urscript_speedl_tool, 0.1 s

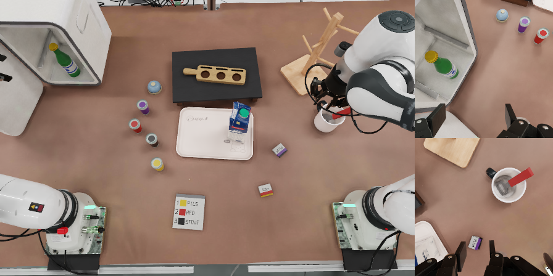R 358 774 408, 0 100 0, 87 0 -49, 36. L -657 723 514, 36 91 21, 44 3 -90, 80. Camera 1037, -1 94 35, 100 2 0

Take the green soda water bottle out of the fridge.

speedl(in_tool([0.000, 0.000, 0.000, 0.00, 0.00, 0.00]), a=5) # right
rq_move(151) # right
speedl(in_tool([0.029, -0.027, 0.124, 0.04, 0.24, 0.00]), a=5) # left
rq_move(22) # left
